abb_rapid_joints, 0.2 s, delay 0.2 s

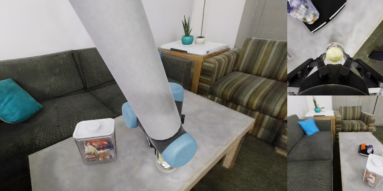R joints -201 -9 77 -158 -90 -41, 668 -110 75, -1 0 -100, 35 -94 0, 66. Camera 309 -323 569, 65 59 -47, 66 -75 -2
MoveAbsJ [-200.7,-8.8,77.1,-157.9,-90.1,-41.2], vmax, fine, tool0;
g_MoveTo 65.6;

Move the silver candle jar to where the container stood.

MoveAbsJ [-200.8,-12.3,79.6,-157.1,-90.1,-41.2], vmax, fine, tool0;
g_MoveTo 53.6;
